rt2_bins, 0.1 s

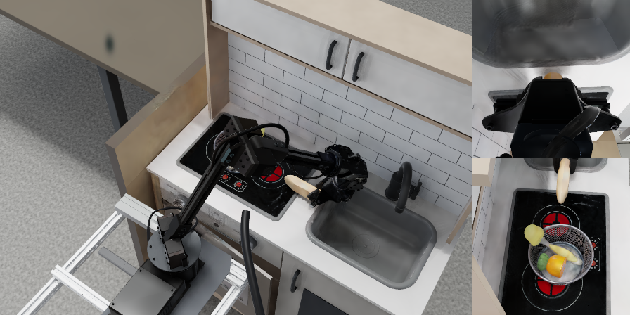R 287 -161 25, 2 44 -90, -100 8 1, 23. Camera -351 -361 1007, 51 32 -80, 53 -85 0

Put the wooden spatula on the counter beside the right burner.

0 128 128 128 128 128 128 255
